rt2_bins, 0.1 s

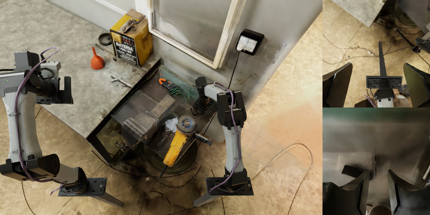R 442 -260 30, 15 -14 -98, -63 -77 2, 31. L 275 382 412, 48 1 -88, 1 -100 -1, 87. Camera -148 -18 1065, 51 -1 -86, 0 -100 0

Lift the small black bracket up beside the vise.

0 128 128 127 128 128 128 169 128 128 128 128 128 128 0
